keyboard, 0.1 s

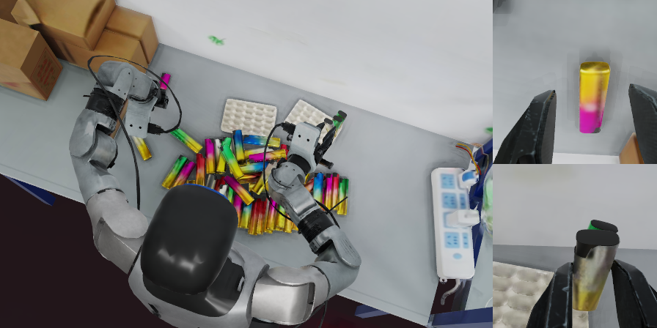R 173 1179 425, 57 23 79, 82 -24 -52, 20. L -199 1221 503, 7 97 21, -97 1 26, 38. Camera 1261, 0 96 28, 100 0 0

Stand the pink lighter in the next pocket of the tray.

R> a1 f2 w1 k1 l1 x20 L> d1 f7 w3 x1
